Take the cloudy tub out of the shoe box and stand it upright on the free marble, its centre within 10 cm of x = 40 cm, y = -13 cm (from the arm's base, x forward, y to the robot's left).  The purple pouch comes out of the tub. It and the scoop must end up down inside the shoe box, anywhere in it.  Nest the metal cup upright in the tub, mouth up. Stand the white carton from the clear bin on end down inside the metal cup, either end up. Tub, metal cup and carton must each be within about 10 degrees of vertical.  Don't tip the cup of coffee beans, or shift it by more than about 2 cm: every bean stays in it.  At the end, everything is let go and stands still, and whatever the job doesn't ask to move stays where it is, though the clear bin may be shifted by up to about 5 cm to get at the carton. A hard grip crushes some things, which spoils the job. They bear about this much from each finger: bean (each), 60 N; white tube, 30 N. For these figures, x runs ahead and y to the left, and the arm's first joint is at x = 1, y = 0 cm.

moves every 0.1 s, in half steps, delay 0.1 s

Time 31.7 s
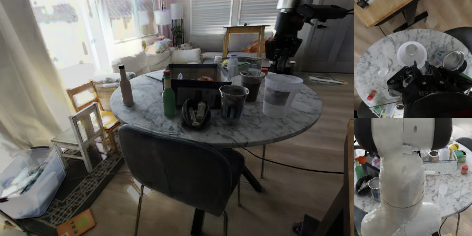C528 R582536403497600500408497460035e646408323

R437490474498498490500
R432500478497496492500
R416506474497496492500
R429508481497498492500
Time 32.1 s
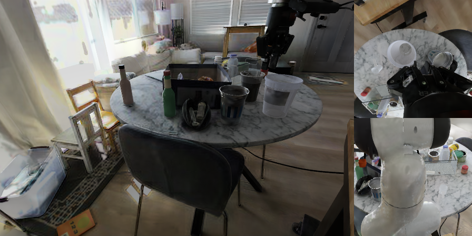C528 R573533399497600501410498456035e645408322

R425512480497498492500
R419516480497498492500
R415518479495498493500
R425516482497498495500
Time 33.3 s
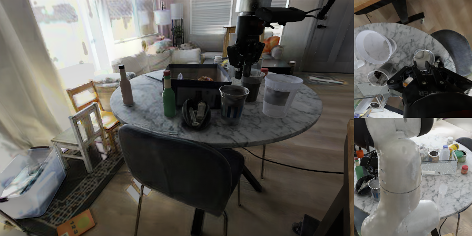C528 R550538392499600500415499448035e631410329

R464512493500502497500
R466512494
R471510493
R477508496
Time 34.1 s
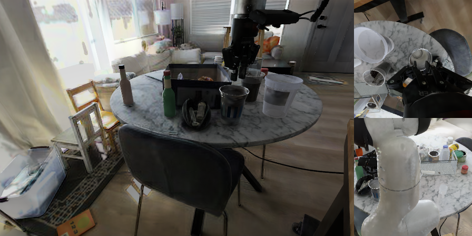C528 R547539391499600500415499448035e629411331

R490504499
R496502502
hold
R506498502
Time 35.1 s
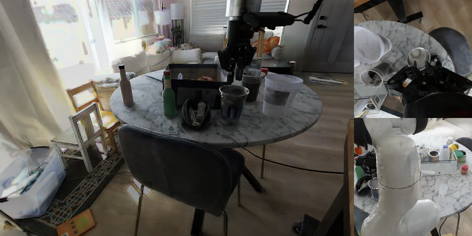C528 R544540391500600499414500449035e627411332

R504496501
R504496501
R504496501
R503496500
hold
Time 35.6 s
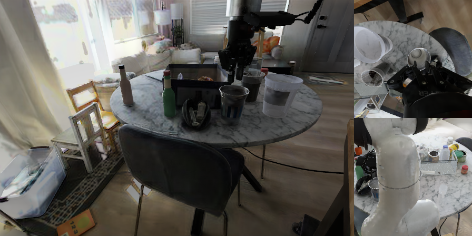C528 R545540391500600500414500449035e627411332

hold
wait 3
R501522498
R501540498
R500560500
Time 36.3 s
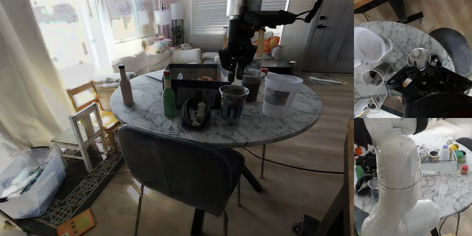C528 R546540390501600499414500449035e626411332

R493574505
R489582506
R488584508
R485570508
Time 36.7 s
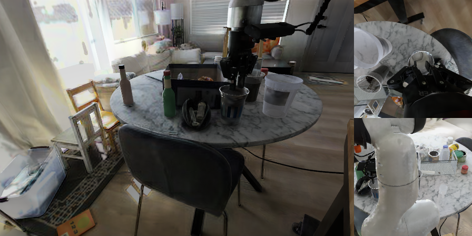C528 R547549390502600499414501449035e623413334

R485556508
R485536508
R485522508
R485514508
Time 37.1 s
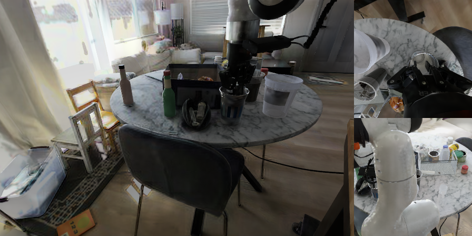C528 R547554390502600499414501449035e619414337

R485512508
R488512505500500503535
R490510502499500502535
R493506502499500502532
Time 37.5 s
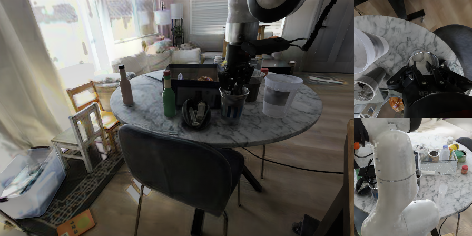C528 R546556391501600500414501449047e618415337

R494502500499500502523
R496500499499500502514
R497498497500500500511
R498498499500500500511
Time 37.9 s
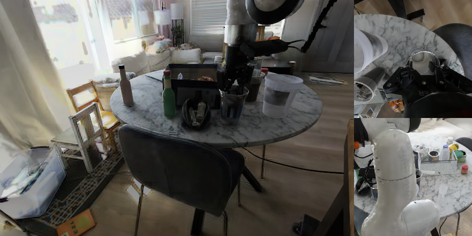C528 R545556391501600500414500449059e618415338

R500500497500500500511
R500500497500500500511
R501500498500500500511
R501500498500500500511
R501500498500500500511
R501472498500500500511
R501444498500500500511
R501398498500500500511
R507358495498500499511
R511332494498500499511
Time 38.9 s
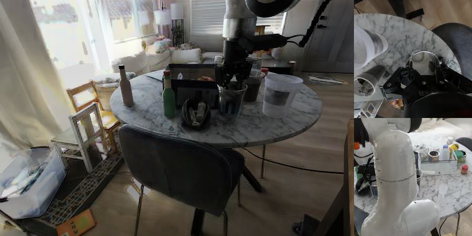C528 R543550392500600500414500449059e620414336

R516322490498500499511
R526324491500500497511
R535332493500500497511
R561378503498500496511
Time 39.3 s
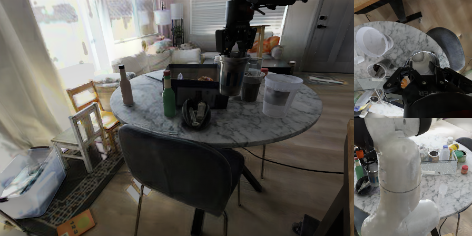C528 R543525392499600500414499449059e632410328

R587422513498500496511
R605460520498498496511
R587484515500498494511
R593496512501496496511
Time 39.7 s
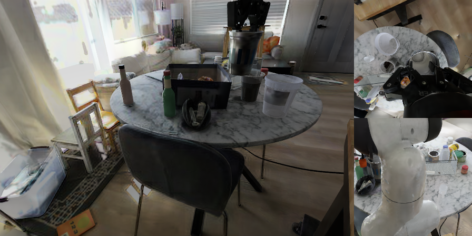C528 R551513394499600499413498450059e641408323

R598500509501496496511
R611502512501496496511
R594500511501496496511
R597498510503496497511
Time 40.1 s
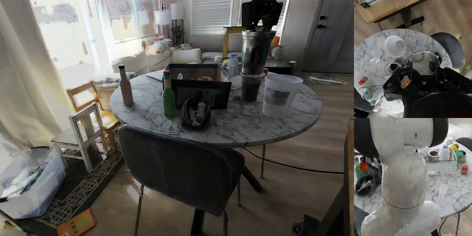C528 R562513398499600498413499450059e646408321

R597500510503496497511
R601500512503496497511
R588500508503496497511
R580498506501496498511
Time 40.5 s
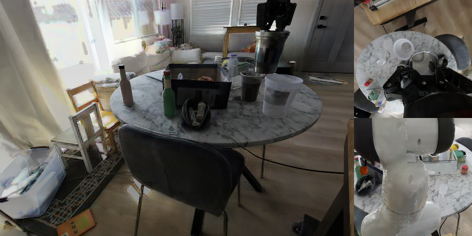C528 R573514401500600498413499451059e650408318

R570498502501496498511
R562500501503496497511
R557500502503494497511
R550498501503494497511
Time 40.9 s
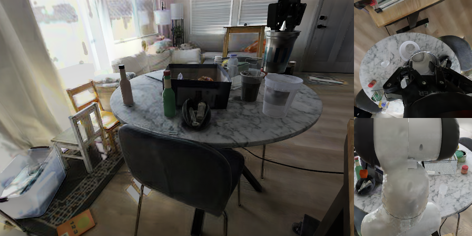C528 R581515402500600498413499451059e654409316

R544498498504496498511
R541498499503496500511
R540498500503496500511
R540498500501496498511
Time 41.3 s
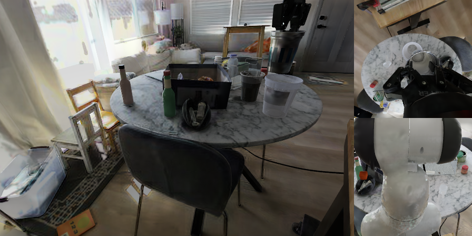C528 R585515403500600498413499450059e655409314

R538498502503496497511
R533498499503496497511
R527498497503496497511
R524498497503496497511
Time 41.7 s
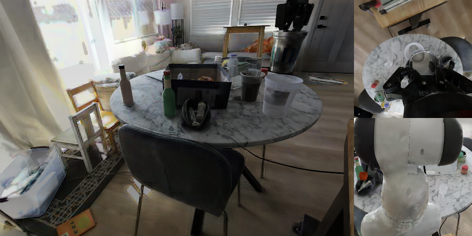C528 R587515404500600498413499450059e656409314

R522498496503496497511
R522496496503496500511
R522496496503496500511
R518496495503496500511
R511496496501498498511
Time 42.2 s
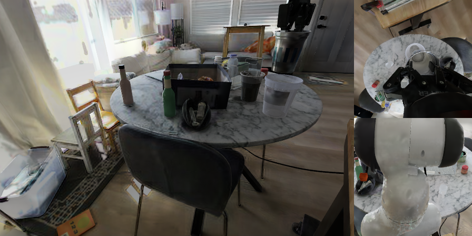C528 R589515404500600499414500449059e657409313

R504498495500498500511
R500500497500500500511
R498502499498500499511
R497502500498500499511
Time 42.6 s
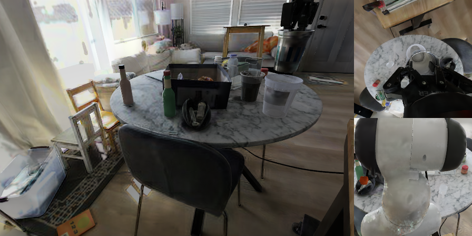C528 R590514403500600500414500449059e659410312

R497502500498500499511
R497502500498500499511
R497502500498500499511
R497502500498500499511
R499502502498500499511
R497500503498500499511
R497500503500500500511
R499498504500500500511
R499498504500500500511
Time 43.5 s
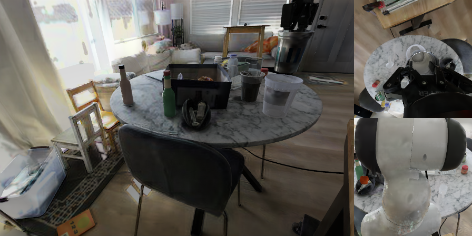C528 R590515403501600499414500449059e659409312

R499498504500500500511
R497498503500500500511
R499498502500500500511
R500500500500500500511
R500500500500500500511
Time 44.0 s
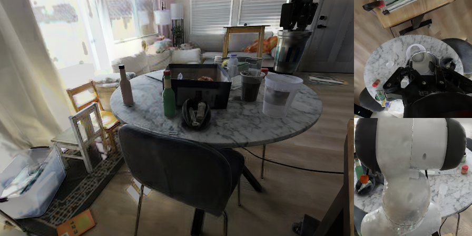C528 R590515403501600500414500449059e658409313

R501500498500500500511
R500522500500500500511
R500544500500500500511
R502574501500500500511
R500596503502500501511
R499586504503500503511
R497588503503500503511
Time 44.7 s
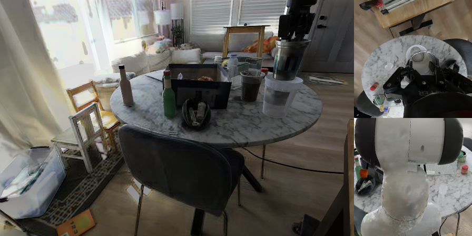C528 R590523403502600498414501449059e655409316

R497588503505500504511
R497574503503500505511
R499576502502500504511
R499574502502500504511
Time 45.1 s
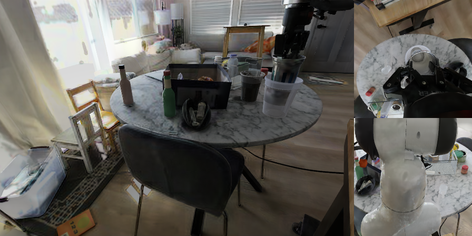C528 R591535404503600498414502449059e649408321

R496572502503500505511
R494556500503500505511
R494548498502500507511
R494540498502502507511
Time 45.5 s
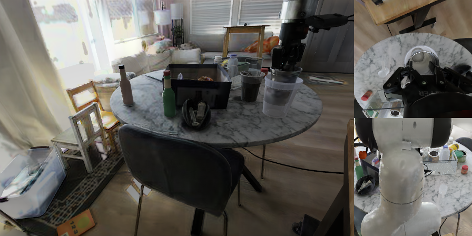C528 R591544404504600499415503448059e644408327

R494536498502502507511
R495532496502502507511
R494528495502502507511
R494524495502502507511
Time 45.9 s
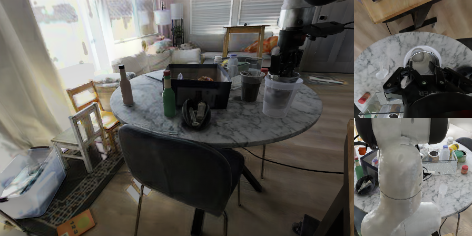C528 R591549405504600499415503448059e641409330

R494522495502502507511
R495522496502502507511
R495524496502502507511
R495518496502502507511
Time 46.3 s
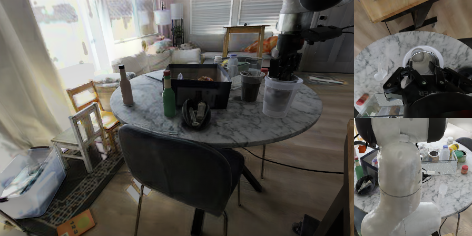C528 R591551405504600499415503448059e639409331

R497514495502502507511
R497508495502502507486
R495506496502504507486
R495504496502504510486
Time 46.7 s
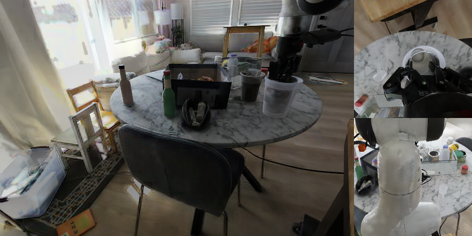C528 R591553405504600499415503448058e638410332

R495504496503502508488
R498504493502502507500
R501502493
R500500500500500500500
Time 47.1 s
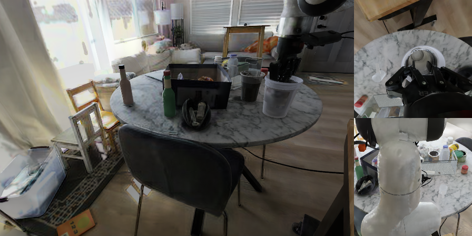C528 R591554404501600499414501449045e638409332

R500500500
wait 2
R499472502
R499446502
R505406510
R511370515
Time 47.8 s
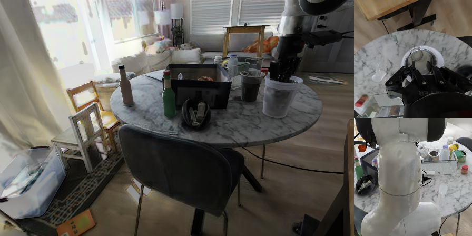C528 R590551405500600499414500449045e641409330

R528380538500500497523
R548404558501502498523
R561434570501502496520
R569466579500500494511
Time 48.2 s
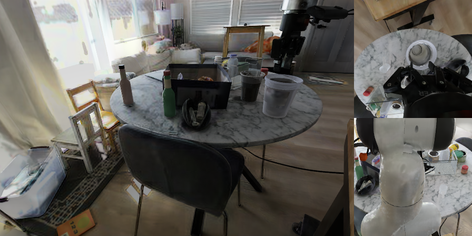C528 R591537410498600500414498449061e647408325

R567482585498500493500
R563492589497500492500
R562498594495500490500
R557502595495500490500
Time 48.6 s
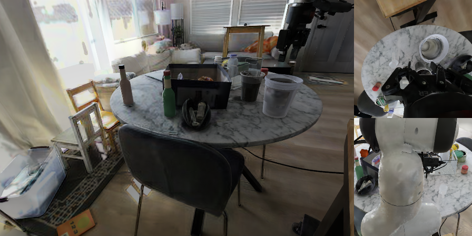C528 R600533421497600502414498449068e647409327

R555504596495500493500
R553508594495500493500
R553512594495500493500
R553516594495500493500
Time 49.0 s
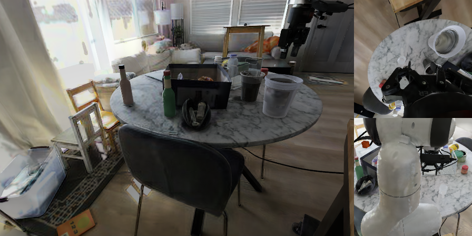C528 R609533436498600502414499449068e642410335

R550530589494500495500
R547546586494500495500
R544556581494500495500
R536572571494500495500
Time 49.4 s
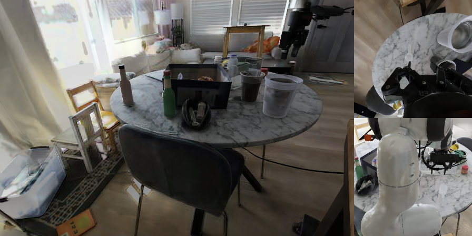C528 R616538446498600501414499449068e636413344

R528582562497500495500
R522584554
R514568542
R506558532
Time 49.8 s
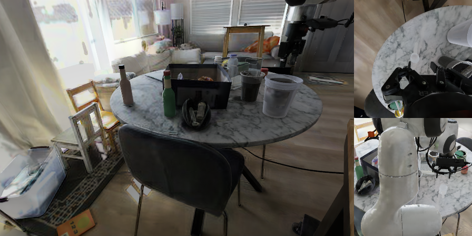C528 R620549452500600500414500449068e629417353

R502548525
R499542520
R498538517
R498534517
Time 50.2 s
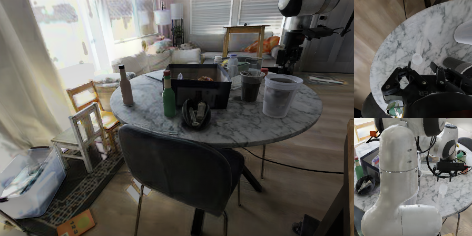C528 R620554454500600500414500449068e626420357

R500528516
R500526516
R498524514
R497526513
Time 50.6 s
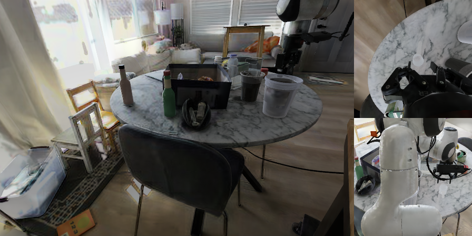C528 R621558454501600500414500449068e625422359

R497524513
R497520513
R497514513
R497510513
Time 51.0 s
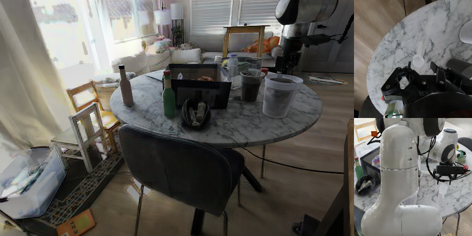C528 R621560454501600500414501449068e625423361

R497508513
R499506510
R499506507
R500504503
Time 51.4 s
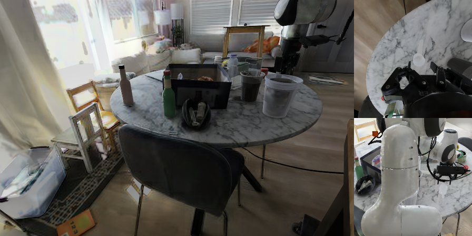C528 R620561455500600500414500449068e624423362

hold
hold
R498498496
R498498496
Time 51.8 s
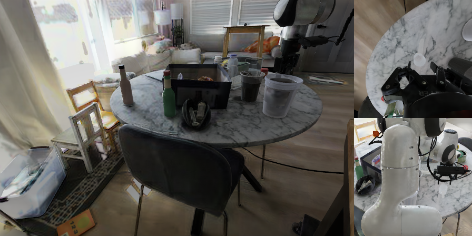C528 R620562456500600500414500449068e624424363

R500498497
R500498497
R500498497
R500498497
R500498497
R500498497
R500498497
R500498497
R500498497
R500498497
R500498497
R500498497
R500496497
hold
R500516500
R500534500
R502554501
R503570503
R505572510
R507568514
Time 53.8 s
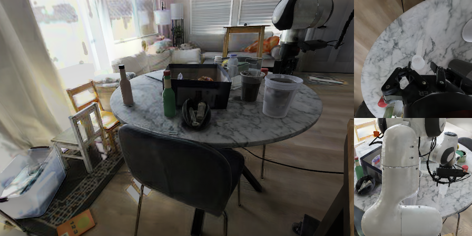C528 R620566454499600498414498449068e623426365

R505550518
R504532520
R503518521506498500460
R503512521506498500460
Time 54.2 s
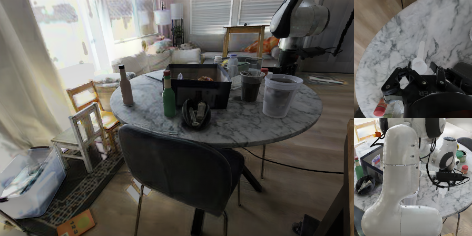C528 R620572454500600497414498449067e622429368

R504512520506498500460
R504512517506500500460
R502514513504500498460
R503514508501500498460
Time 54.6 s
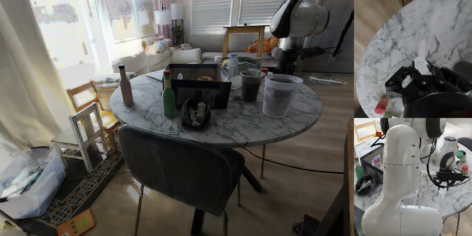C528 R620572455499600499414499449047e622429368

R502514504501500498460
R503514503
R503514500
R503514500
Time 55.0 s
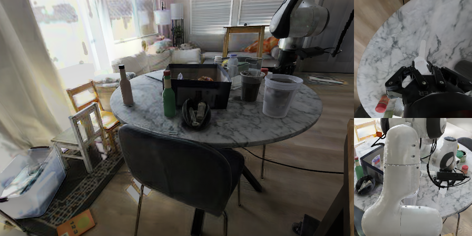C528 R620572456499600500414499449047e622429368

R504512498
R504492498
R503470497
R503434497
R504398493
R501366487
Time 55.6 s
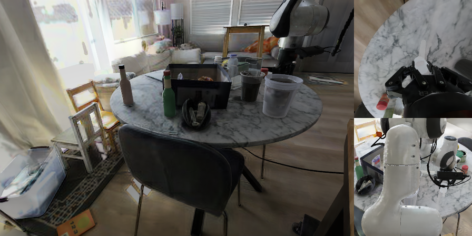C528 R620568458499600501414500448047e623427366

R494346479
R487342473
R482346469494504498490
R478360467494504498490
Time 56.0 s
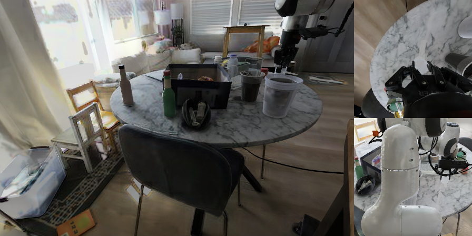C528 R618548460499600502415500447047e628420358

R478374470495504496490
R488414471495504496490
R500450473494504495490
R507478474494504495490
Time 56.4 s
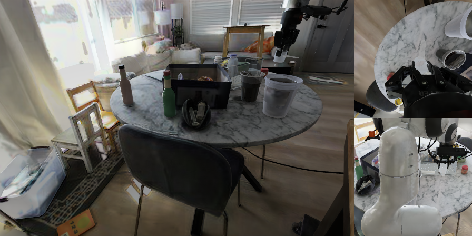C528 R614534459497600502415499447047e631416351

R513490476495504493490
R511492478495504493490
R511492478495504493490
R506490481495504496490
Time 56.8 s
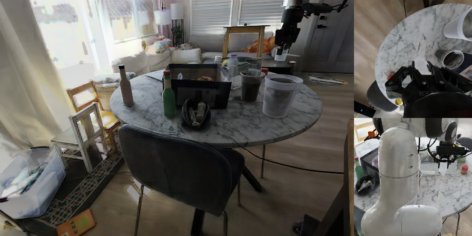C528 R615533458499600501415499448047e632416350

R502490486
R501490490
R501494493
R501498496
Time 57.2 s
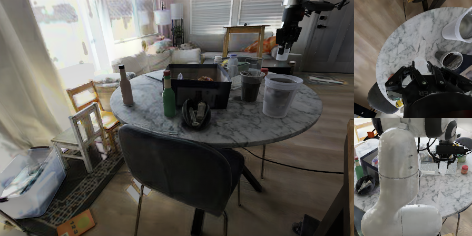C528 R615532456500600499414500449047e632415349

hold
hold
hold
hold
